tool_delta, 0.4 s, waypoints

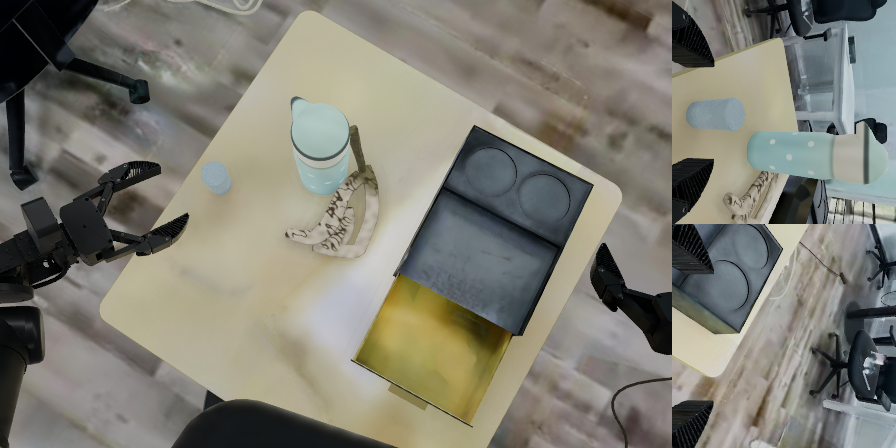R 393 781 124, -4 61 79, 100 0 5, 105. L -243 887 215, 81 31 50, 53 0 -85, 80. Camera 961, 0 98 19, 100 0 0

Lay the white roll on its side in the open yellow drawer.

L491502532500501500499
